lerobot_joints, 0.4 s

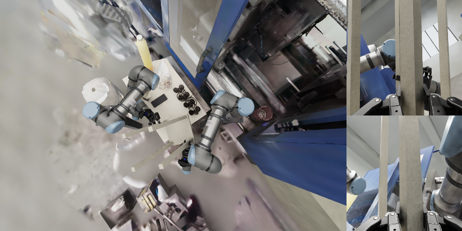R joints 63 -182 -79 41 -69 -10, -223 -132 1105, 80 1 60, -26 -90 36, 34. L joints -126 -190 -124 76 -23 -275, -83 91 1052, -72 -61 33, -69 55 -48, 36. Camera -197 -26 2188, 17 0 -99, -2 -100 0
{"right_j1.pos": 63.5, "right_j2.pos": -181.7, "right_j3.pos": -78.9, "right_j4.pos": 40.5, "right_j5.pos": -68.6, "right_j6.pos": -9.8, "right_grip.pos": 39, "left_j1.pos": -126.3, "left_j2.pos": -189.5, "left_j3.pos": -123.6, "left_j4.pos": 76.2, "left_j5.pos": -23.2, "left_j6.pos": -274.9, "left_grip.pos": 41}

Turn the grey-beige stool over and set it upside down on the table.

{"right_j1.pos": 61.0, "right_j2.pos": -182.7, "right_j3.pos": -78.3, "right_j4.pos": 44.4, "right_j5.pos": -68.5, "right_j6.pos": -4.5, "right_grip.pos": 0, "left_j1.pos": -119.3, "left_j2.pos": -191.1, "left_j3.pos": -122.5, "left_j4.pos": 85.3, "left_j5.pos": -24.8, "left_j6.pos": -291.6, "left_grip.pos": 0}
